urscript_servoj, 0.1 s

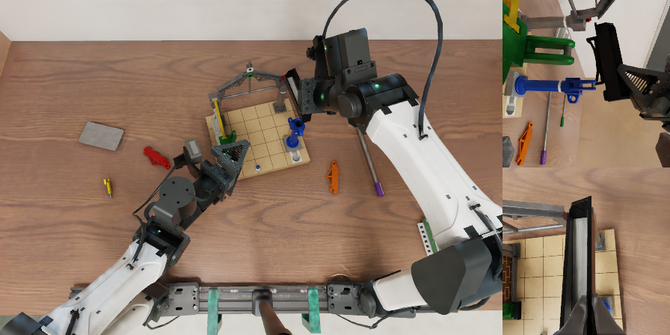R joints 21 99 89 -44 -5 13, 431 -92 217, 54 27 -80, 18 -96 -20, 3. L joints -31 65 18 37 12 -86, 297 52 185, 74 -64 -18, 11 -15 98, 92. Camera 62 32 784, 33 -1 -94, 0 -100 0
servoj([0.3651, 1.7193, 1.5557, -0.7672, -0.0861, 0.2283]) # right
rq_move(247) # right
servoj([-0.5423, 1.1403, 0.3062, 0.6500, 0.2152, -1.4924]) # left
rq_move(1) # left

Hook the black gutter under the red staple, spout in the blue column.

servoj([0.3660, 1.7178, 1.5493, -0.7748, -0.0909, 0.2232]) # right
rq_move(255) # right
rq_move(0) # left
